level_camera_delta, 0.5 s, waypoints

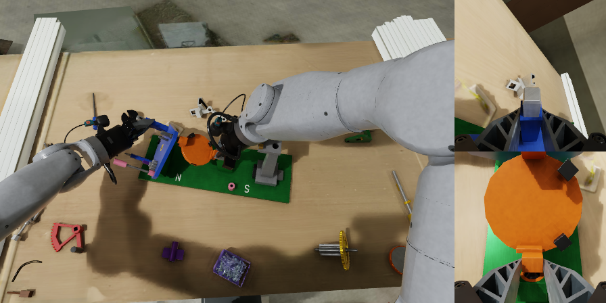R -27 659 333, -48 88 8, 17 1 99, 18. L -210 651 421, 65 32 69, 49 -87 -6, 16. Camera 757, 0 89 46, 100 0 0

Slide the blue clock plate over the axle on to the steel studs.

R500500500500500500482 L506505498500500500484
